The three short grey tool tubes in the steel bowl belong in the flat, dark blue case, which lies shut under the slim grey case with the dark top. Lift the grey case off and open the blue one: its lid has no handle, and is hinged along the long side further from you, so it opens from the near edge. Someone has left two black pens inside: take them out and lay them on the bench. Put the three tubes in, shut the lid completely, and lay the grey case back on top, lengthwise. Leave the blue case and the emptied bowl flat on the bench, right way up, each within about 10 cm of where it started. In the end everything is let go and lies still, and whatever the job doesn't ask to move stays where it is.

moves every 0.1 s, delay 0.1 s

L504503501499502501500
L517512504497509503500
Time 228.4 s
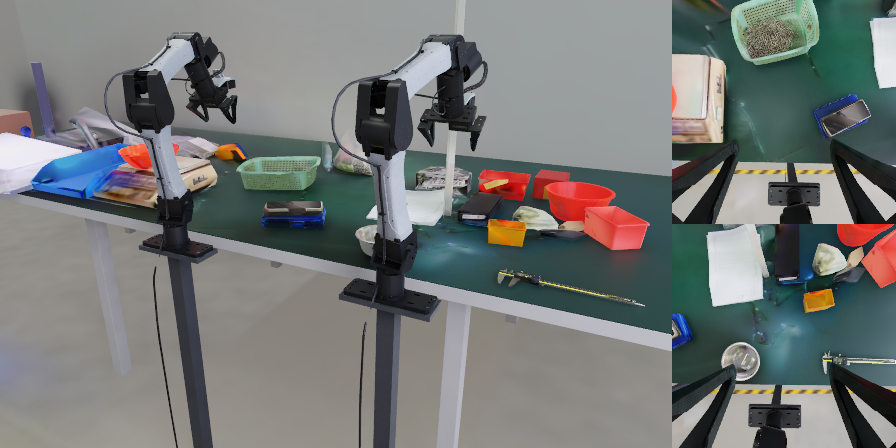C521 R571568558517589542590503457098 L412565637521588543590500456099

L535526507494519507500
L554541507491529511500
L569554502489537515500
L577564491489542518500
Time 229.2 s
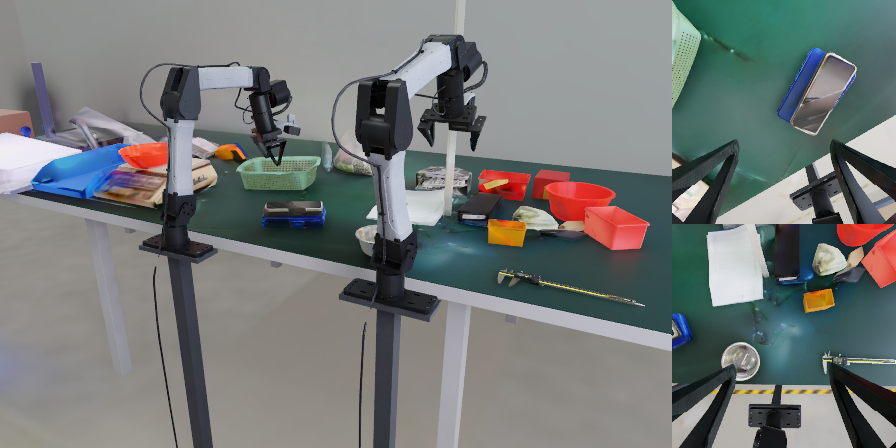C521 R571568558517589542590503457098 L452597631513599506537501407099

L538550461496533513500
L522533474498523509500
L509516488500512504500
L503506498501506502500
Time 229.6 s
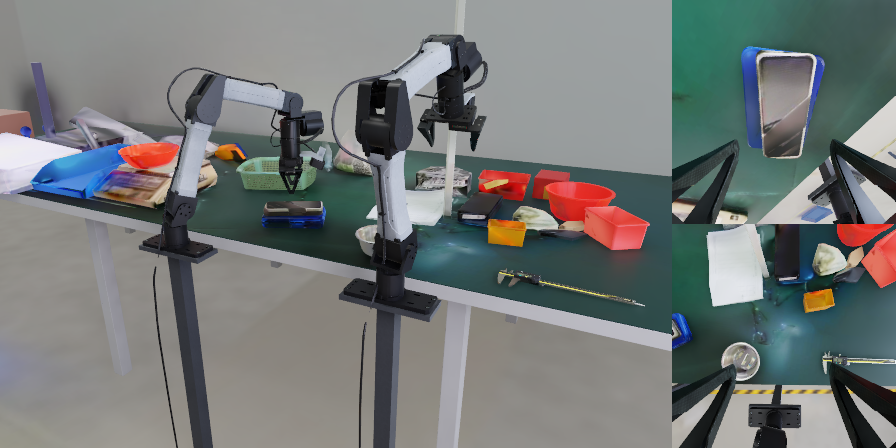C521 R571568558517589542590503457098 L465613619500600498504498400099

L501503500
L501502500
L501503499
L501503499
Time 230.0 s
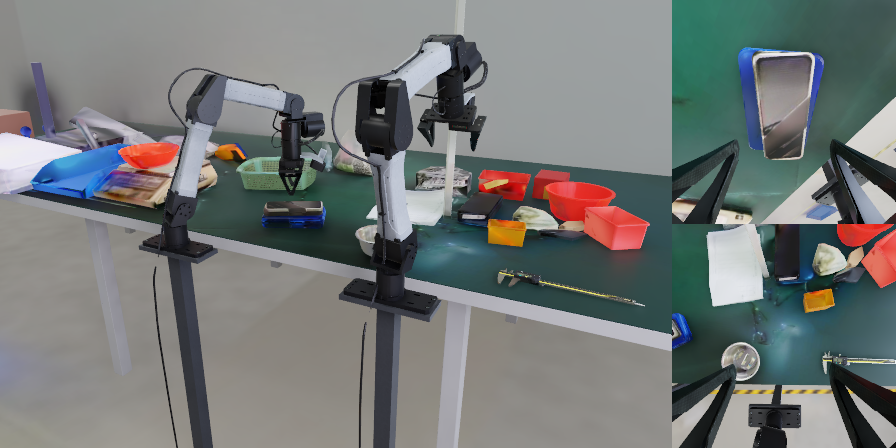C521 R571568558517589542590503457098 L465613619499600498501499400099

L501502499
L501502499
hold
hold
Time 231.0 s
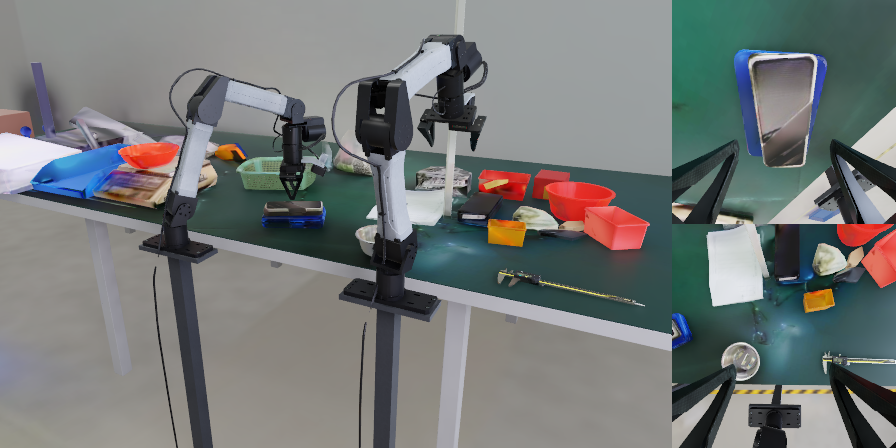C521 R571568558517589542590503457098 L466617619499600499500499400099

L496519500499499501500
L497516500
L498513501
L498511501
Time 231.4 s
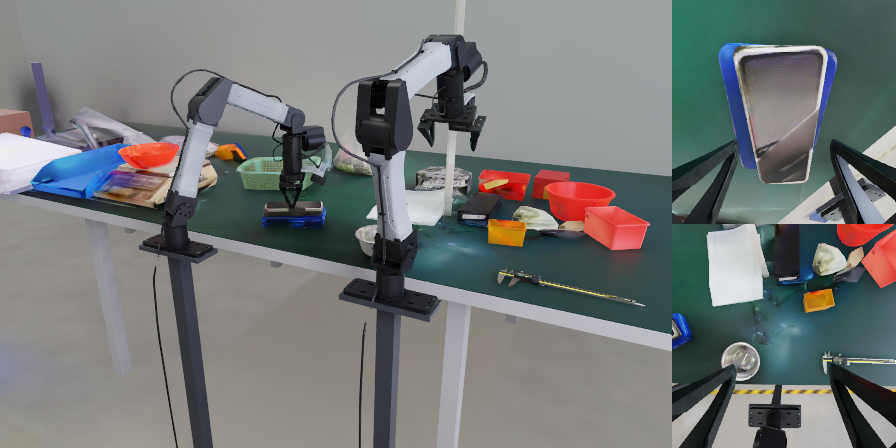C521 R571568558517589542590503457098 L465624619499600499499499400099

L498510501
L498510501
L498509501
L498509501
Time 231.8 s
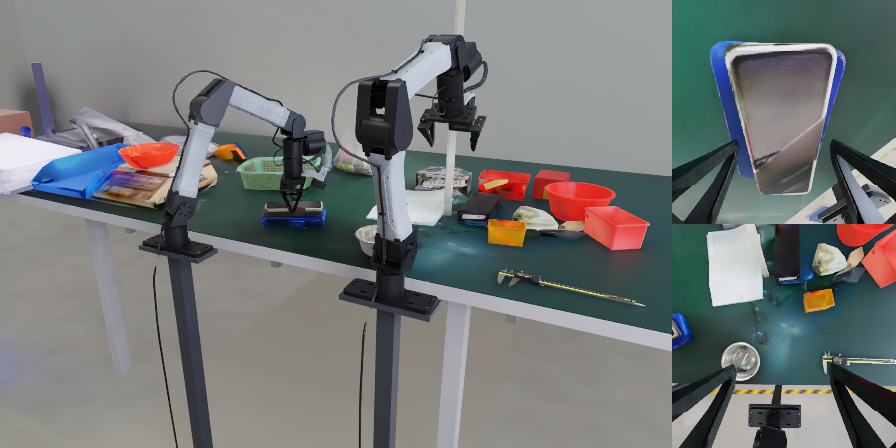C521 R571568558517589542590503457098 L466627619499600499499499400099

L498506500
L498503500
L498501501
L498501501
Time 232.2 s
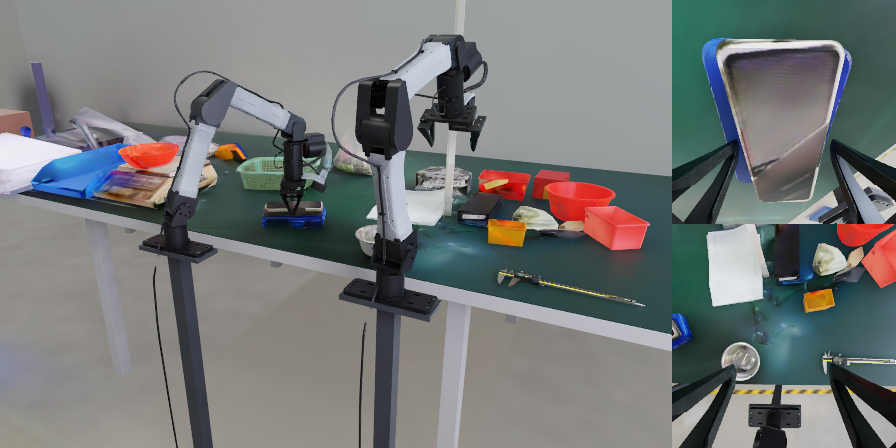C521 R571568558517589542590503457098 L466629619498600499499499400099

L498501501
L498501501
hold
L499501500500499500460
L500501500500499500460
L500500500500499500460
L499500500500499500460
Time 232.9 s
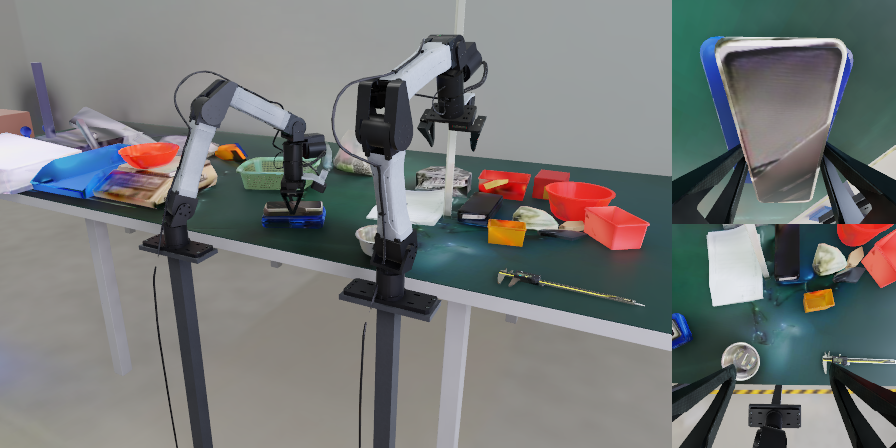C521 R571568558517589542590503457098 L465629619498600499499499400074

L500500500500500500460
L500500500500500500460
L506490504
L511479507
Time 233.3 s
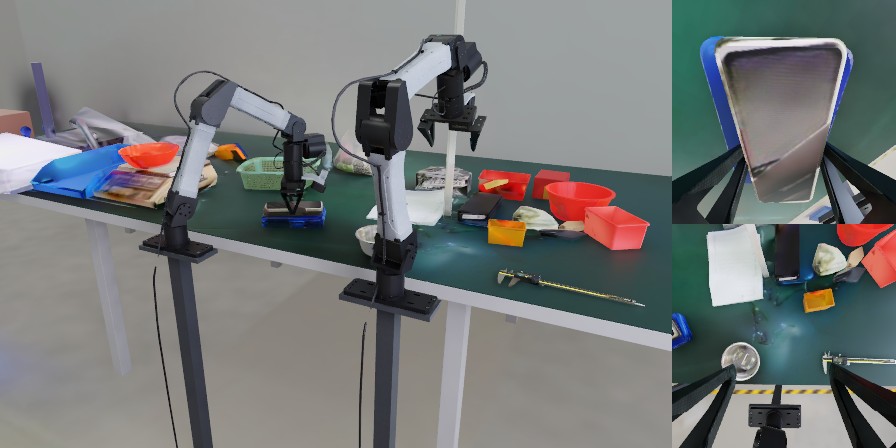C521 R571568558517589542590503457098 L465629619498600499499499400074

L501472509501497499490
L489468510502494496490
L475471513503490495490
L465473515504488494490
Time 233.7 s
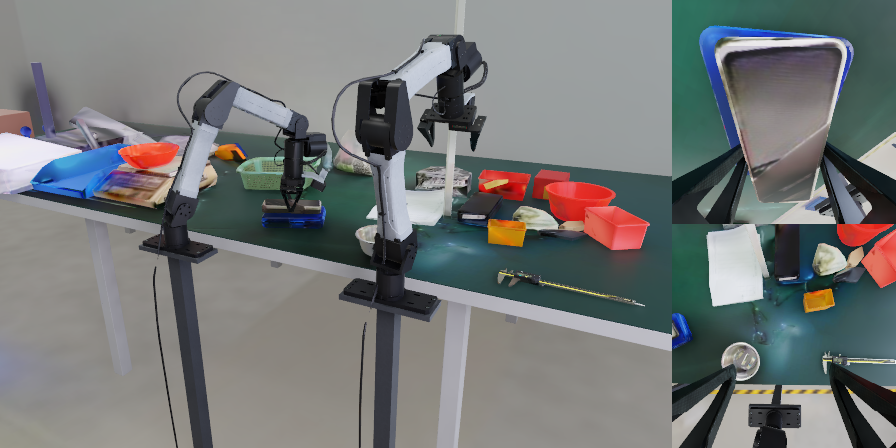C521 R571568558517589542590503457098 L463627620494600496502496400074

L460477513504487495490
L473482509503491496490
L475484510504491496490
L471485510504490496490
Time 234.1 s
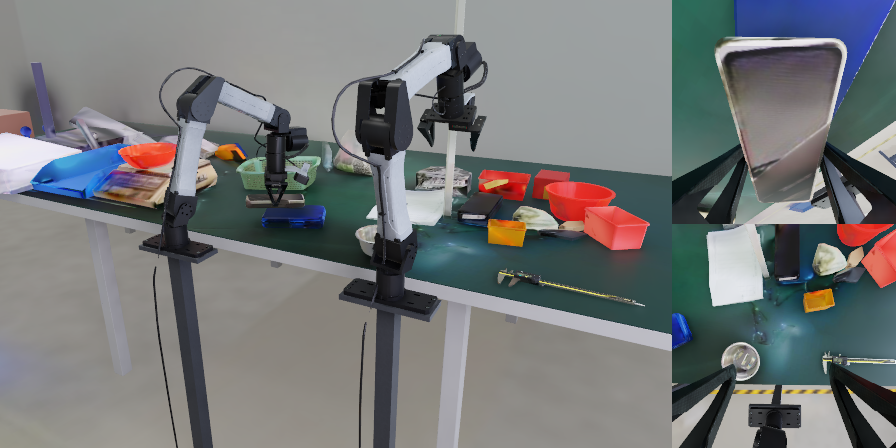C521 R571568558517589542590503457098 L451624623494600495514496401074

L461484512504488496490
L473483512504491495490
L473484511505491495490
L470487511504491496490
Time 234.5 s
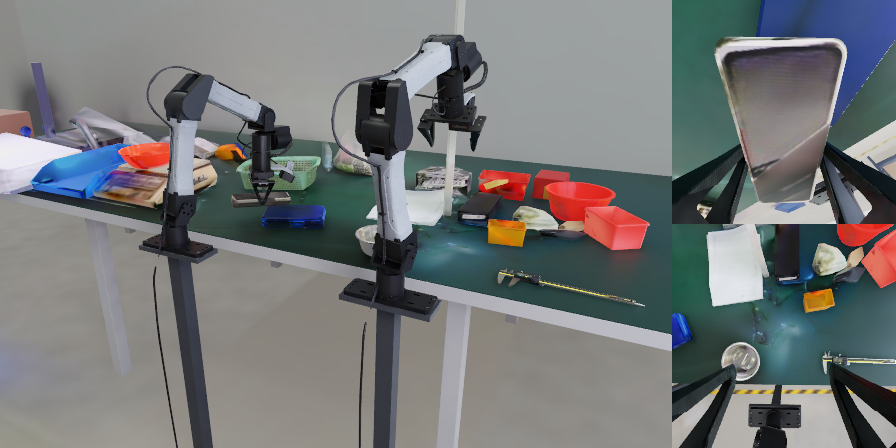C521 R571568558517589542590503457098 L439623625495600495526497404074

L461487511504489497490
L473486510504493496490
L473487510504494496490
L469487510504493496490
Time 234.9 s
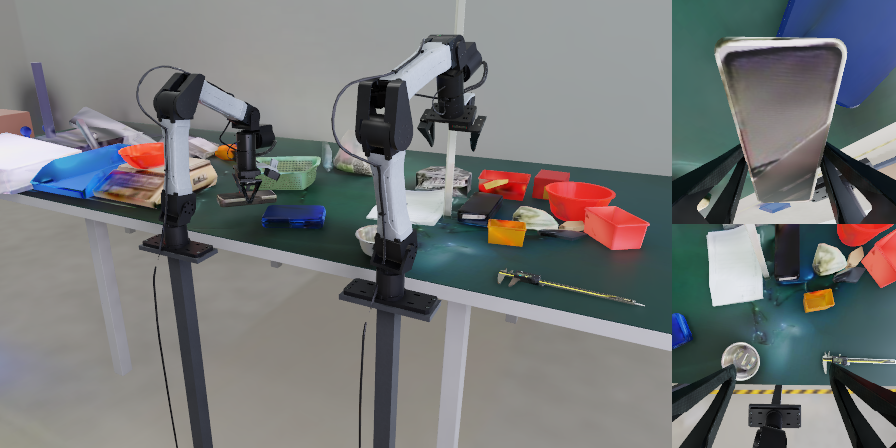C521 R571568558517589542590503457098 L428623627496600495538497408074

L464488511504491497490
L465494511505491497490
L466501511505491497490
L477499507504494498490
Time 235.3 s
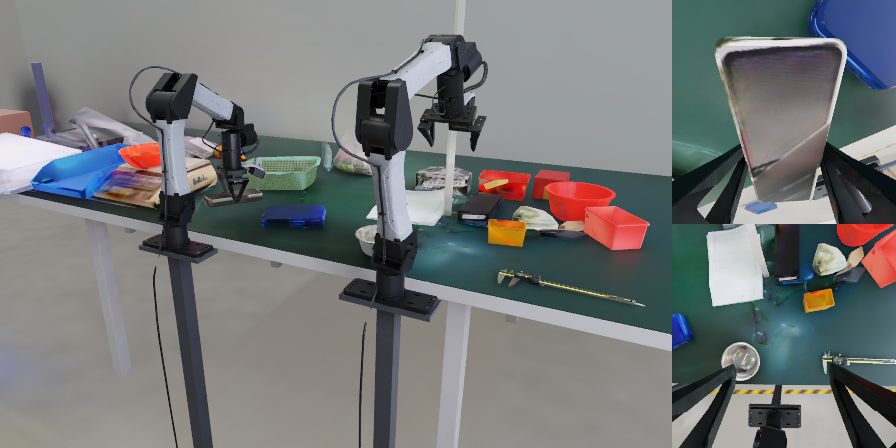C521 R571568558517589542590503457098 L416624629497600495550497413074

L488505504503498498490
L498510505504502497490
L498514504504502498490
L498510502
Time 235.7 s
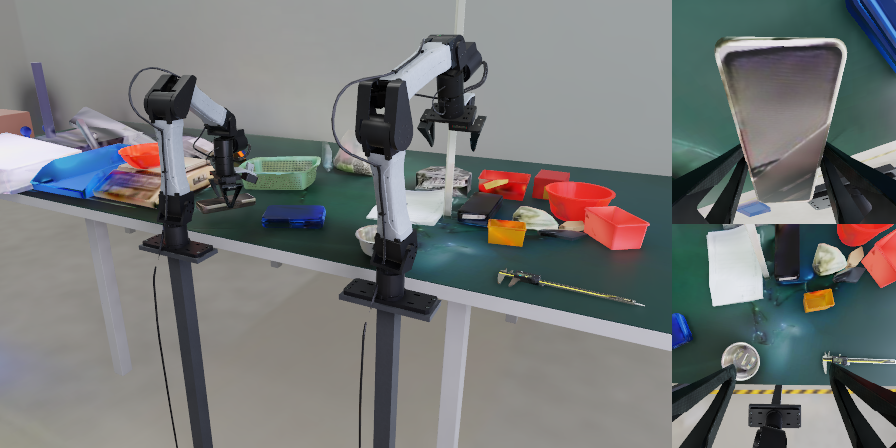C521 R571568558517589542590503457098 L412629630498600497553498415074

L499508501
L500507502
L500507503
L500506502
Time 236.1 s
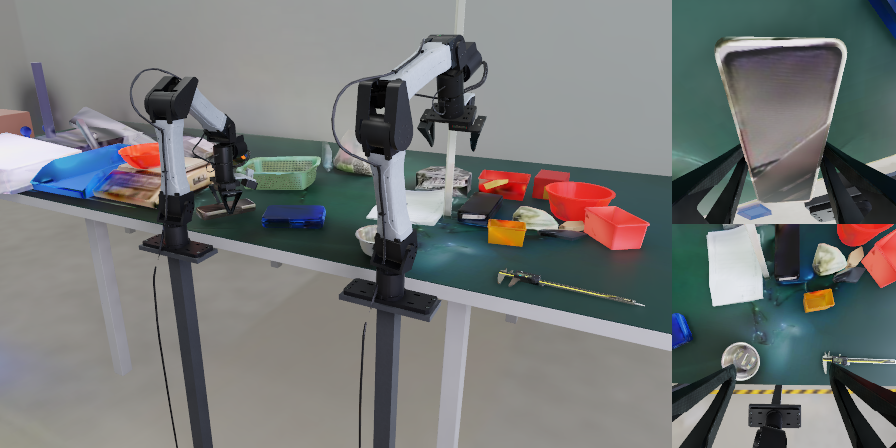C521 R571568558517589542590503457098 L411633630498600498553499415074

L501505502
L501505503
L501505503
L501503503
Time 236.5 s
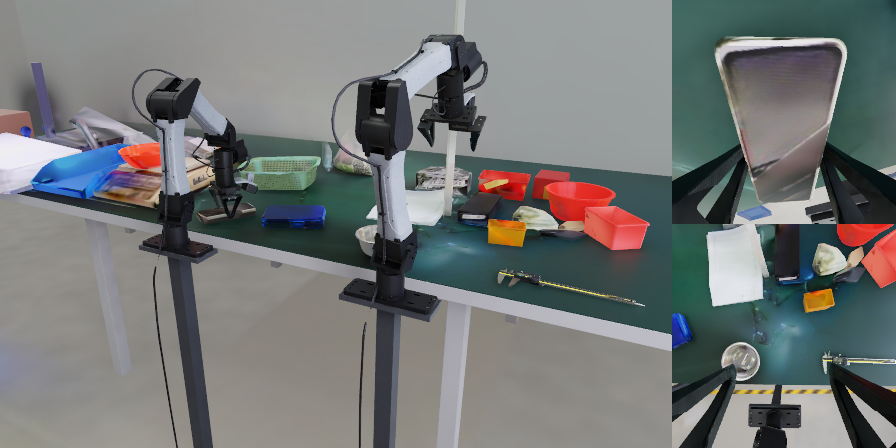C521 R571568558517589542590503457098 L411637630498600498553499415074

L501500502
L501499502
L501498502
L501498502
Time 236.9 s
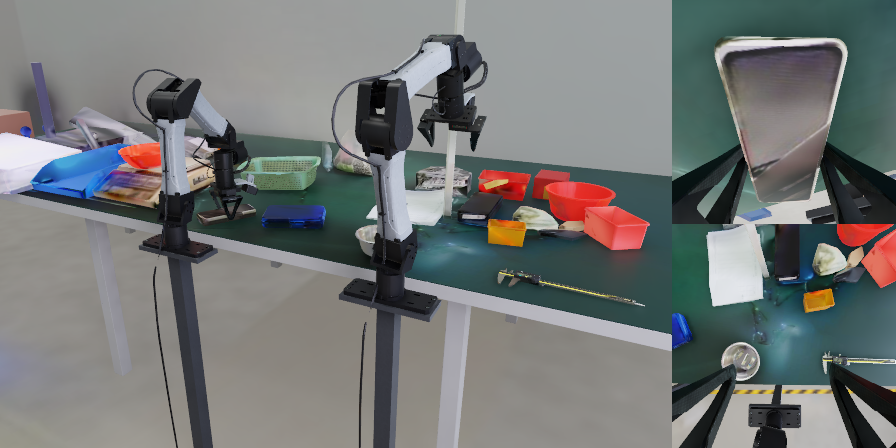C521 R571568558517589542590503457098 L411637630498600498553499415074

L501498502
L501498502
L501498502
L501498502
L501498502
L501498502
L501498502
L501499502
L501499502
L500499502500500499526
L500499502500500499526
L500499501500499499522
L501499501
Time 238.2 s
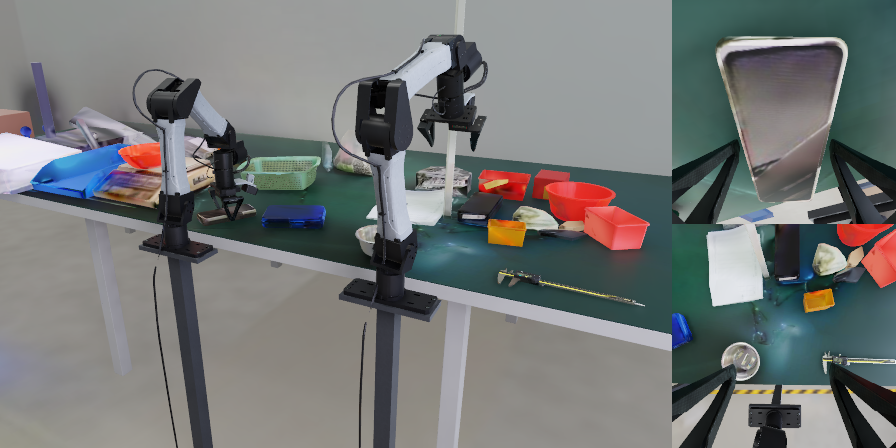C521 R571568558517589542590503457098 L411637630499600498551499414098

hold
hold
L503488508
L505477514
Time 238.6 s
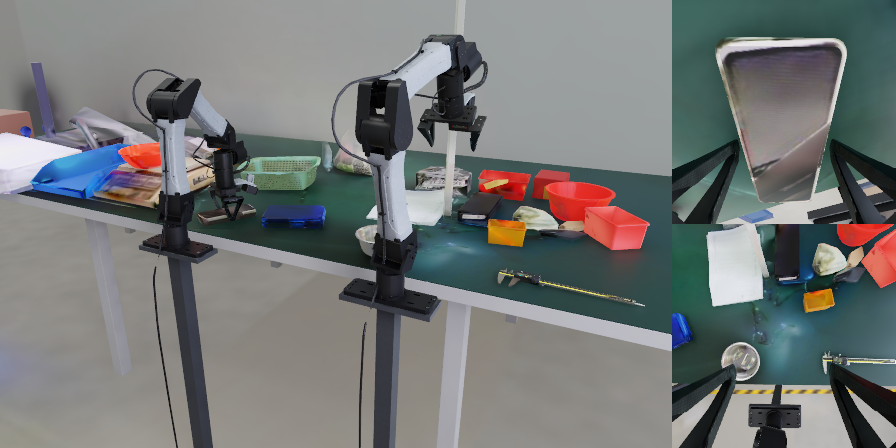C521 R571568558517589542590503457098 L412637631499600498552499414098

L506464511
L505460502
L516468491502504501500
L530475488506510500500
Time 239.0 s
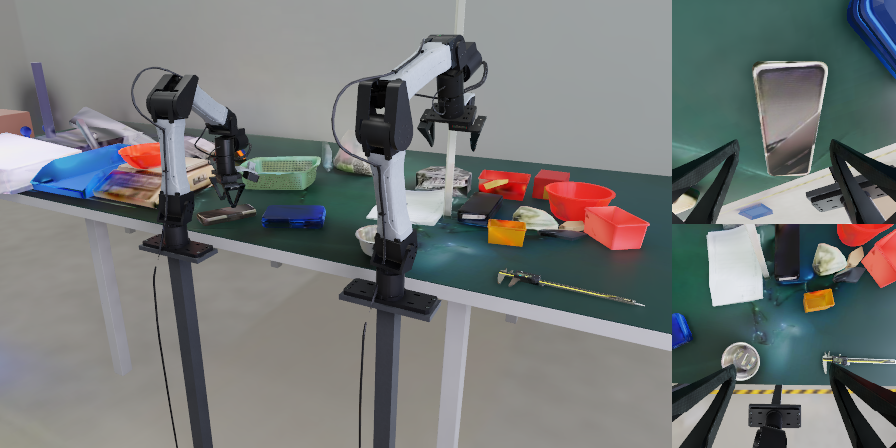C521 R571568558517589542590503457098 L413627633499600497552498414098

L528484489506509501500
L527491487505509502500
L530494486506509503500
L536494483507512503500
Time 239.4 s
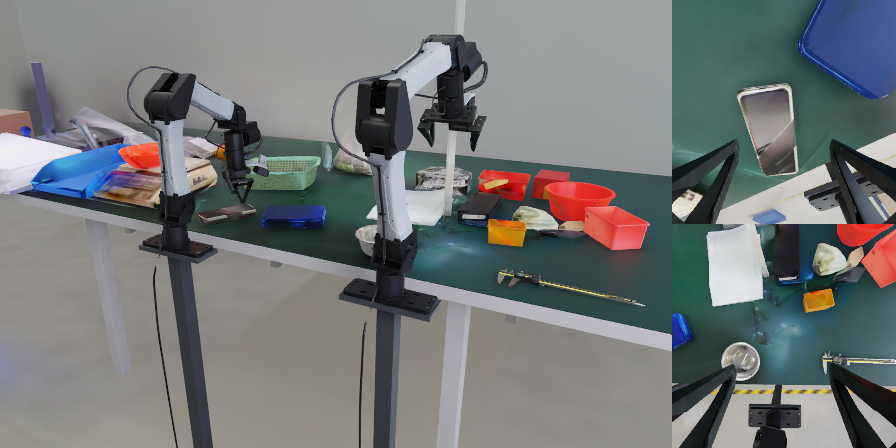C521 R571568558517589542590503457098 L423623629500600502541501409098

L526495488506508503500
L526495491507507502500
L531494491508508502500
L539494488509511502500
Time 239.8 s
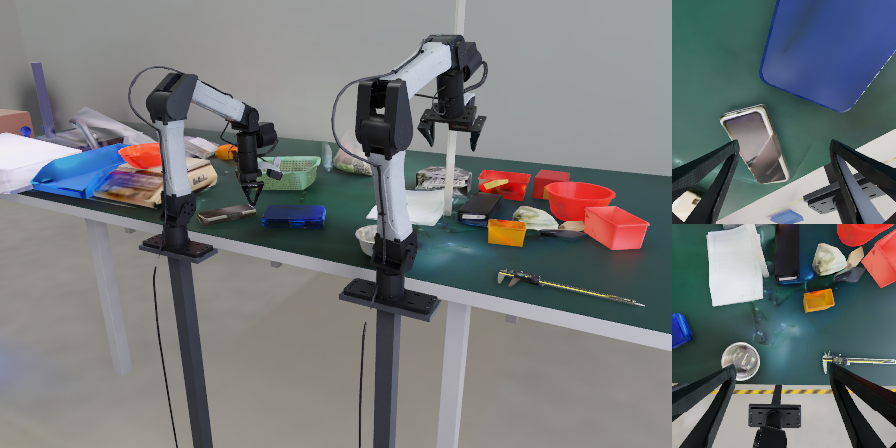C521 R571568558517589542590503457098 L433622624499600505529505404098

L529496491507508503500
L528499491506508504500
L531500490507509504500
L538500487507511504500
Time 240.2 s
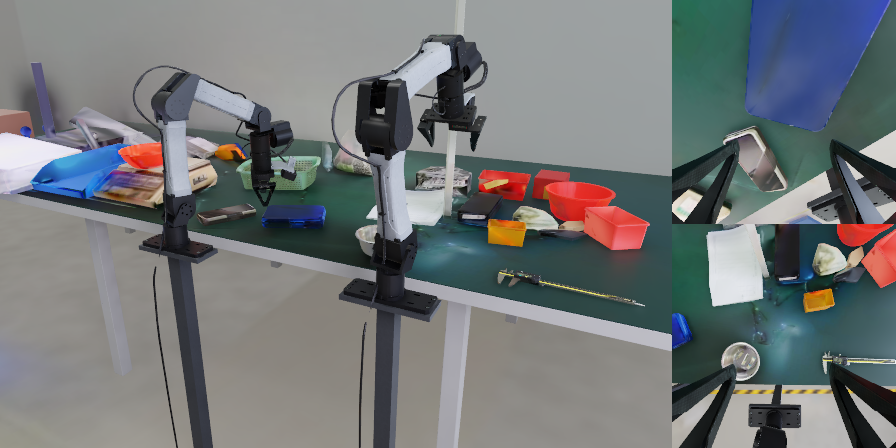C521 R571568558517589542590503457098 L445621620500599511516511402098

L528500491506508503500
L525501492507507503500
L524501493507507503500
L526501492507508503500
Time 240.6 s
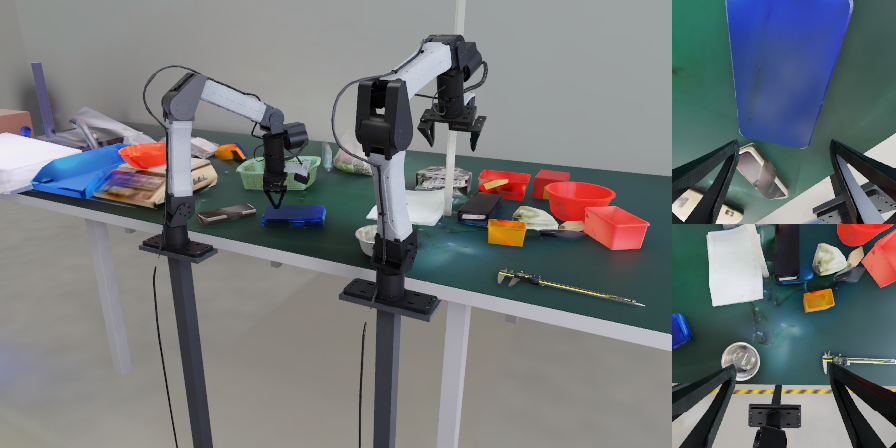C521 R571568558517589542590503457098 L455620616500599516505516401098

L522502494506507502500
L513501498505504502500
L509505499504503502500
L508508499504502502500
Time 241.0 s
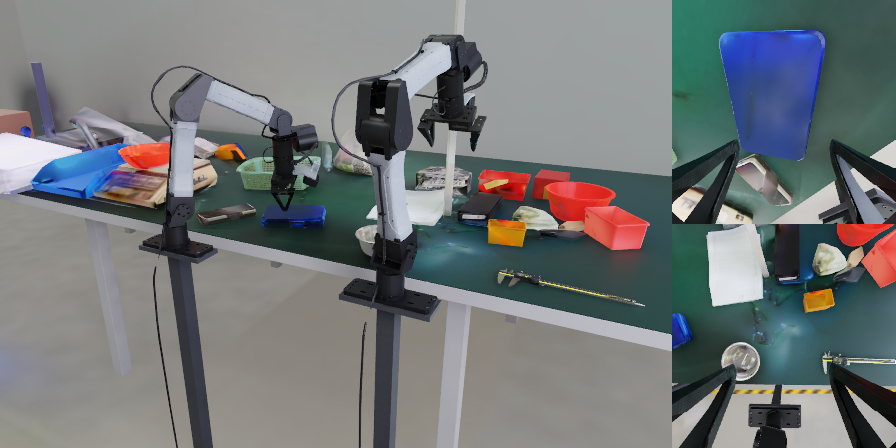C521 R571568558517589542590503457098 L461621614501598519498519402098

L508510498504502502500
L505510497503502503500
L503511497503502504500
L503512497503502504500
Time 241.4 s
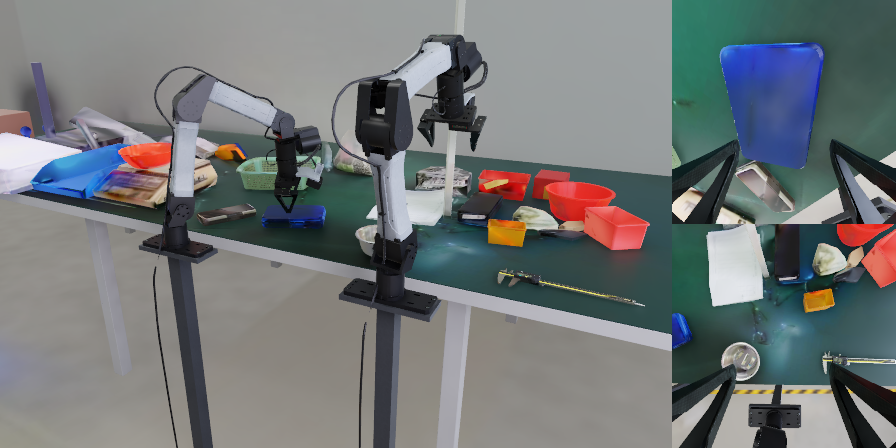C521 R571568558517589542590503457098 L464622614502598521496521402098

L503513496503502503500
L501511497502501503500
L497509497502501504500
L495509496501500505500
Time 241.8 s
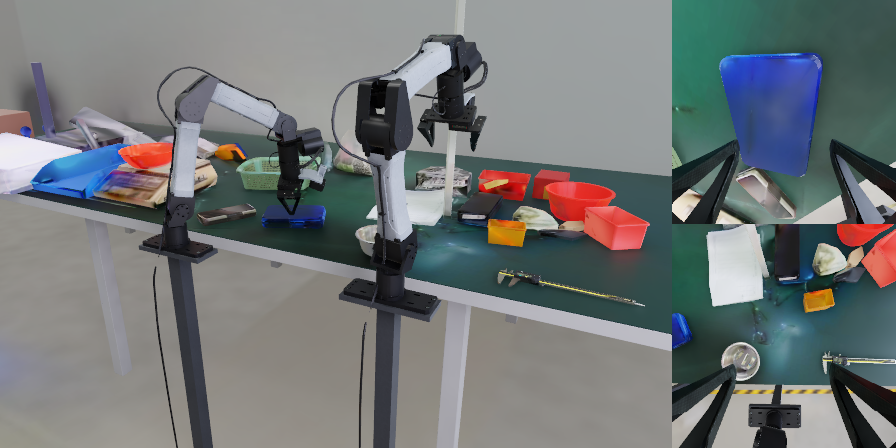C521 R571568558517589542590503457098 L466624614504598522495522403098

L495509496501500505500
L496509497501500505500
L496508497501500504500
L496506497501500503500
L496503498
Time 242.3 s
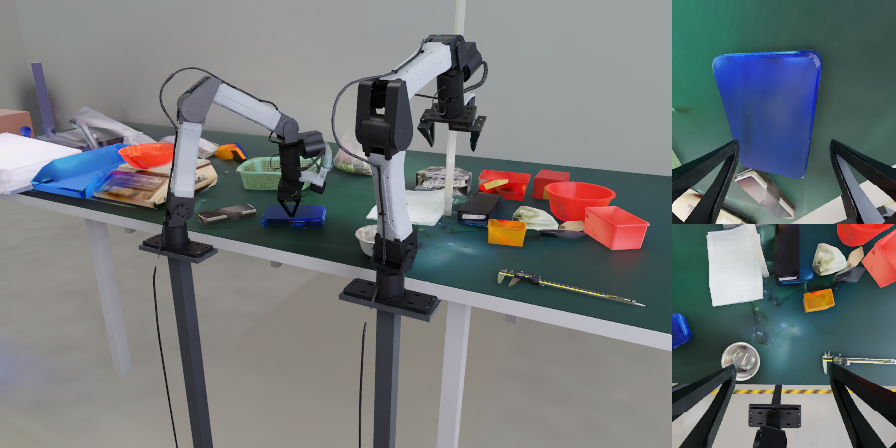C521 R571568558517589542590503457098 L466625613502597522494522403098

L496503499
L496502499
L497502499
L498501499
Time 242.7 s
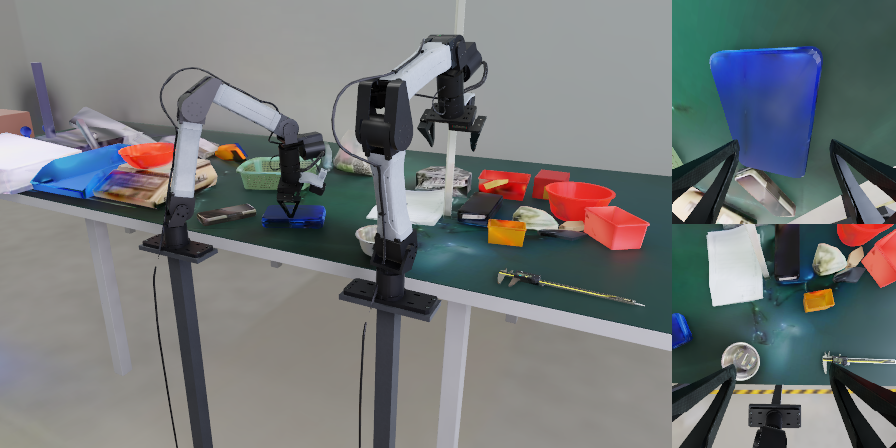C521 R571568558517589542590503457098 L465626613500597523494523403098

hold
hold
L500507498
L500514497500499500500
L501517499
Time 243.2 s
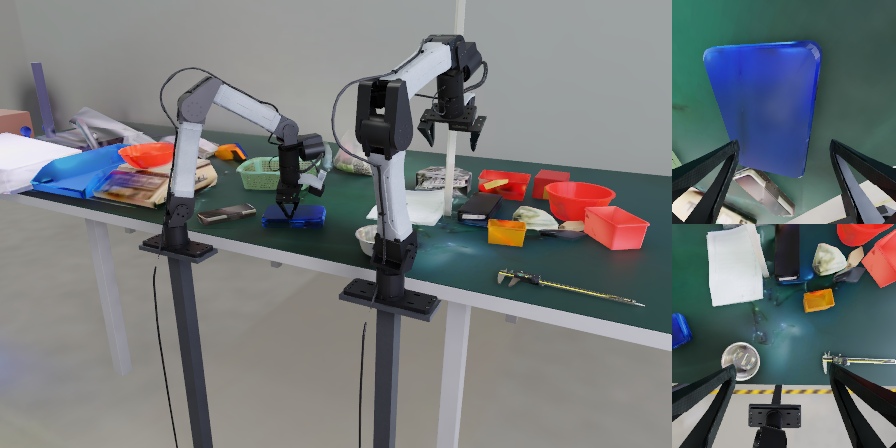C521 R571568558517589542590503457098 L465627612500597523494523403098

L502518502
L502512508
L502506513
L502501512
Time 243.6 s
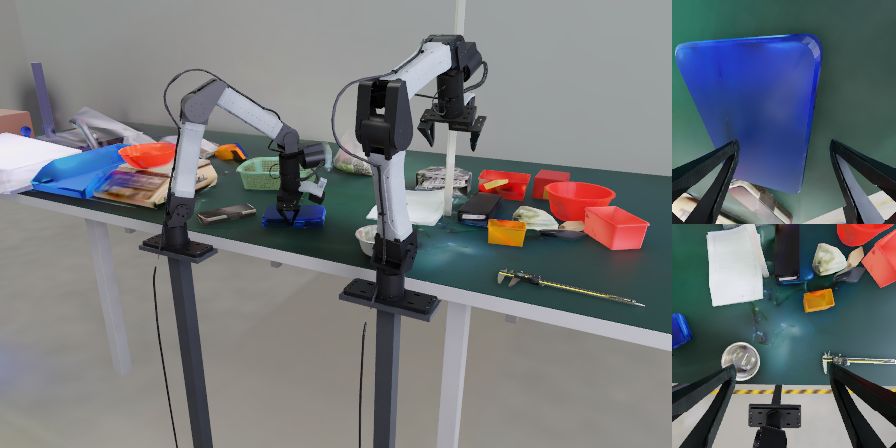C521 R571568558517589542590503457098 L465632612499597522494522403098

L503499511
L504498508
L505498507
L505498507
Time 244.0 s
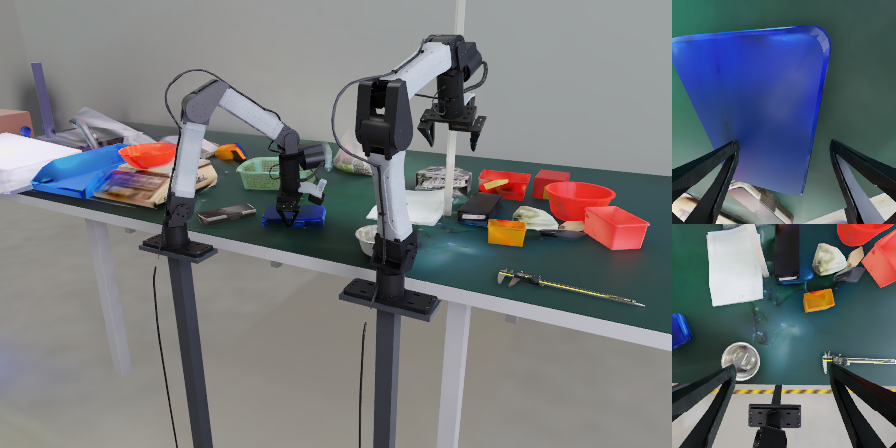C521 R571568558517589542590503457098 L464633613498597522494522403098

L504498507
L504497512
L504497516
L506497519
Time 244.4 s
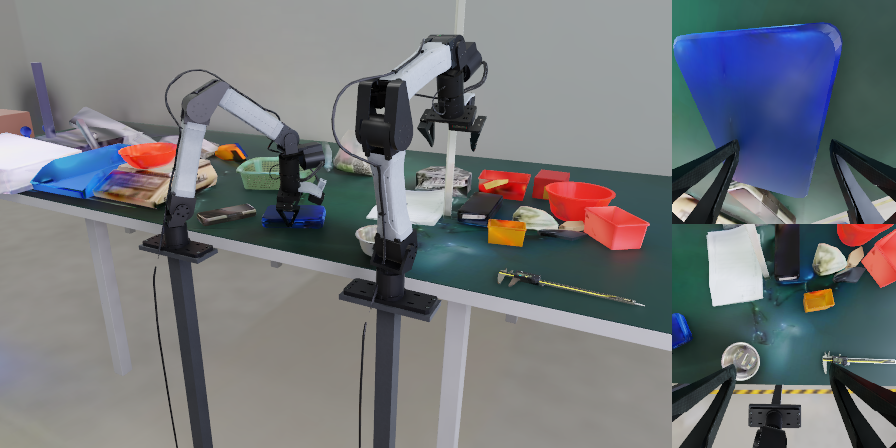C521 R571568558517589542590503457098 L464633615498597522495522403098

L507496520
L508491516
L507486516
L506482516
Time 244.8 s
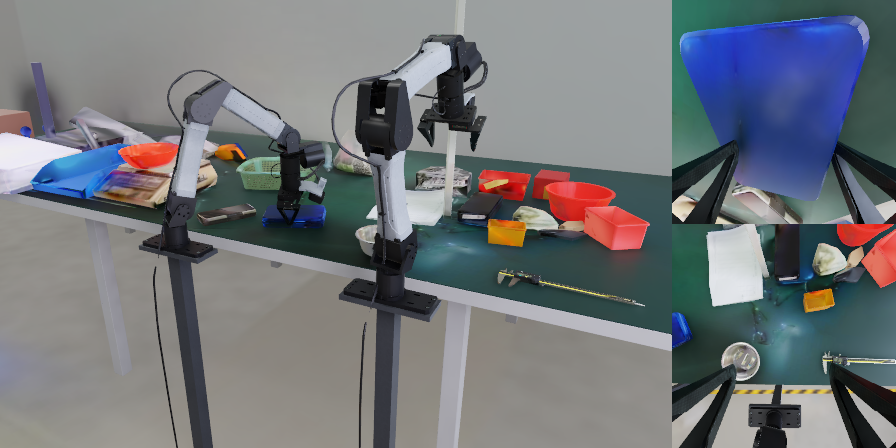C521 R571568558517589542590503457098 L464633618498598520494520402099

L506479517503499498500
L507477517504499498500
L506477517504499498500
L505478517504499498500
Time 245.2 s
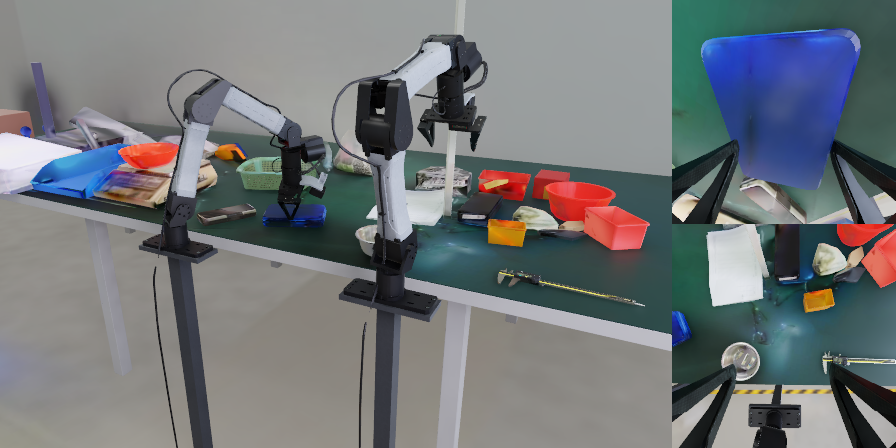C521 R571568558517589542590503457098 L465629620498598519493519402099

L504478517504499498500
L503478516504499498500
L502481511
L502483493506501499490
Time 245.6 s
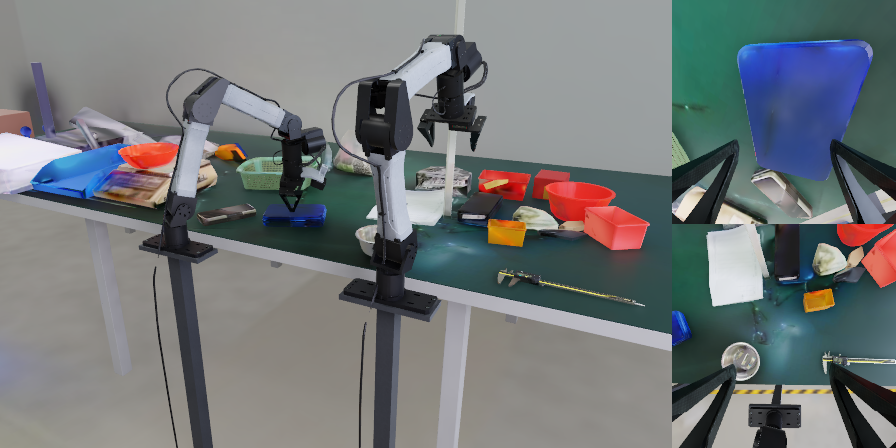C521 R571568558517589542590503457098 L465625625499598522495522403099

L502483476511501498490
L500485470512500498495
L499489464515499497490
L497496467518497496490
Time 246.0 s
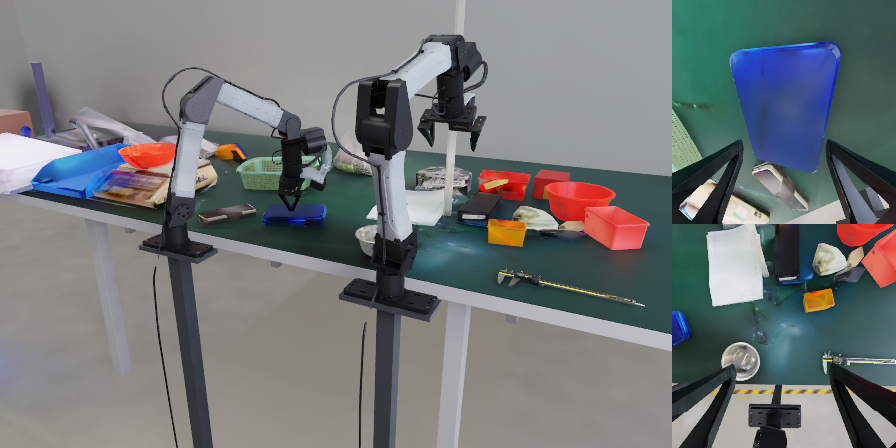C521 R571568558517589542590503457098 L466622618499595530491529405087

L494498475514496497495
L494503482515495497490
L496505488516495495490
L495505489515496497495
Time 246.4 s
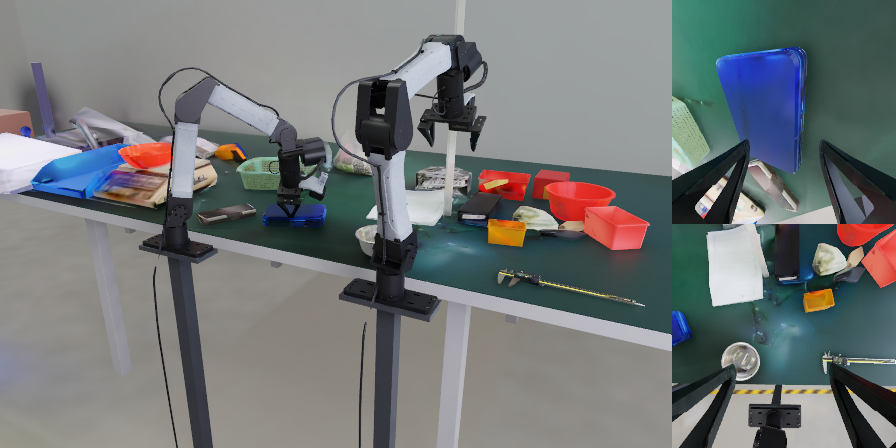C521 R571568558517589542590503457098 L466625610500590543491543410073

L495505492515497497489
L498504497515497496490
L496505498513497497495
L495505499511497498500
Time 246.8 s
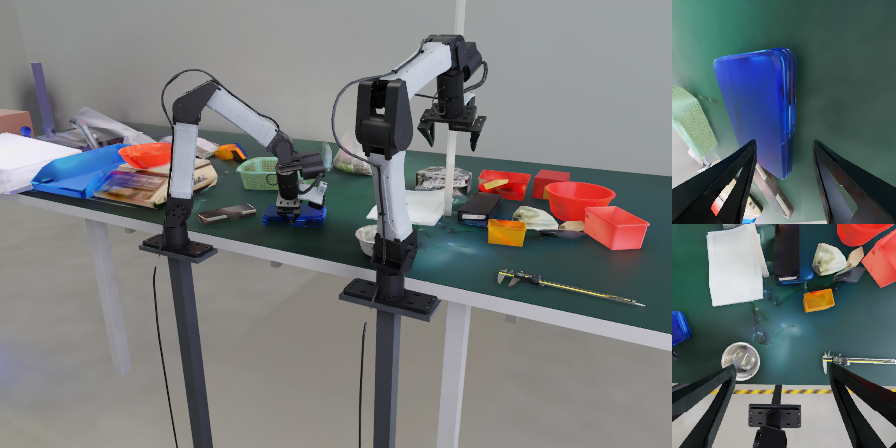C521 R571568558517589542590503457098 L466629606502584555493555417061

L496504499508498499500
L496503502509498500490
L497502505510499500490
L497502507512499500494
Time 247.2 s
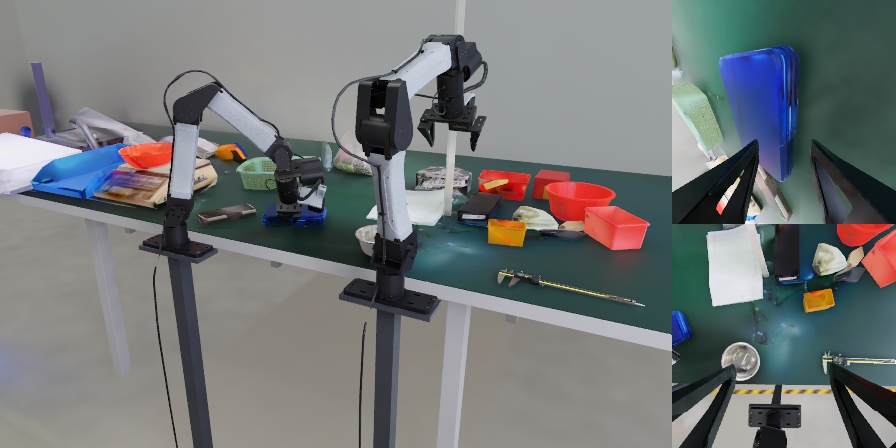C521 R571568558517589542590503457098 L466630607502579561495561421054

L496501508512499500500
L496500505509499501500
L496499502506499501500
L497499499504500500500
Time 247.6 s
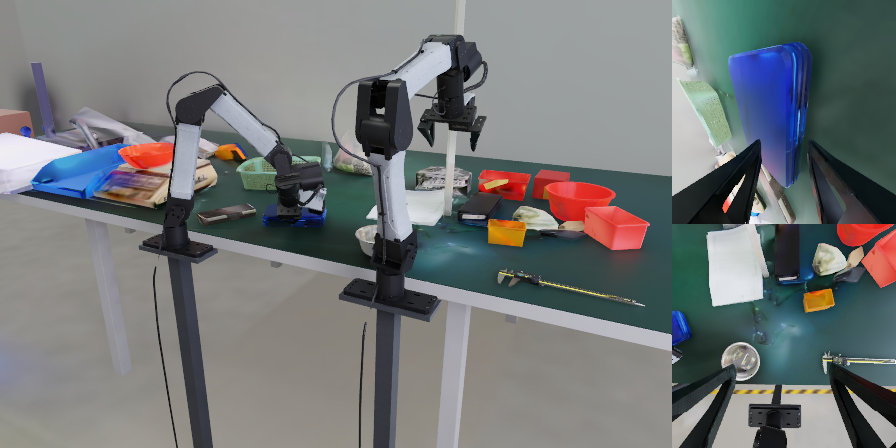C521 R571568558517589542590503457098 L466630609502573568495568427051

L497499498
L497500498
L498500497
L499499498
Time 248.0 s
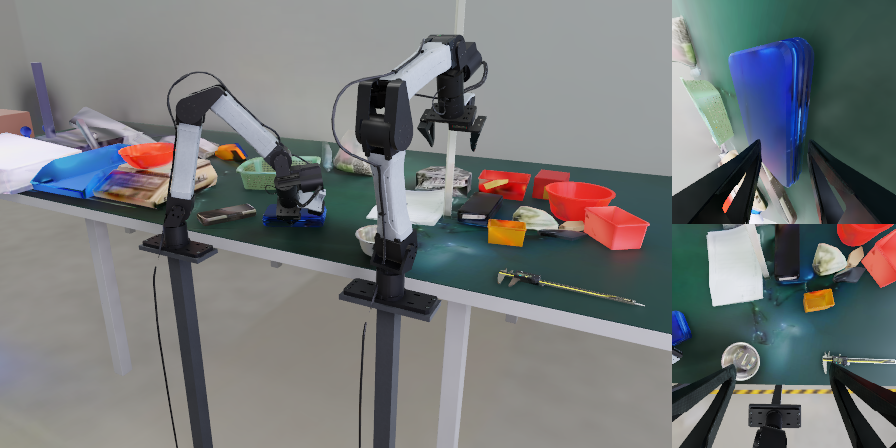C521 R571568558517589542590503457098 L465631610501572569494569428051

hold
hold
hold
hold
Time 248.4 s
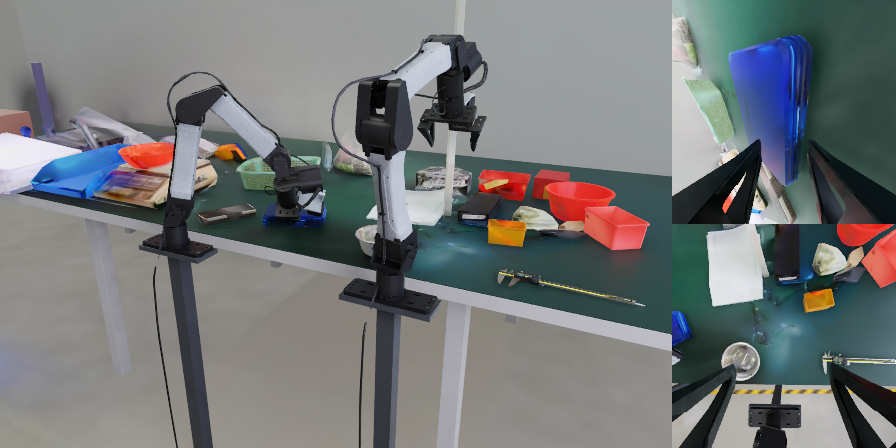C521 R571568558517589542590503457098 L465631609501571570495570429051

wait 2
L501499506
L501498512
L500498516
L498499518
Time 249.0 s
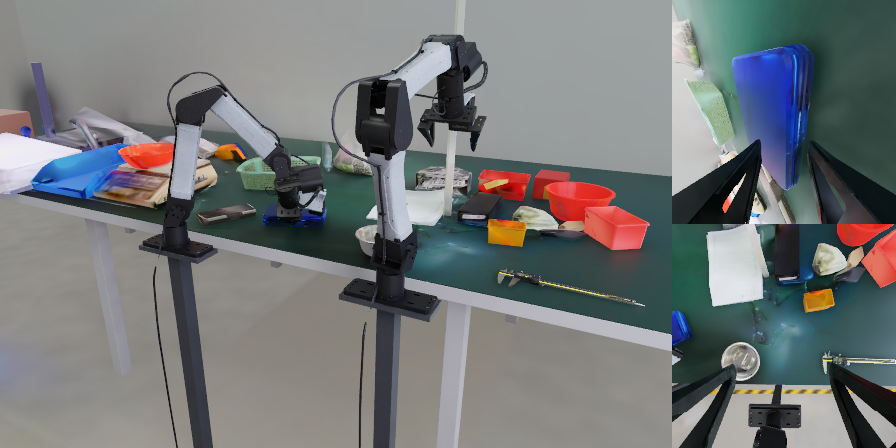C521 R571568558517589542590503457098 L466631610503571571496571429051

L497495517
L498491516
L498487519
L498484521
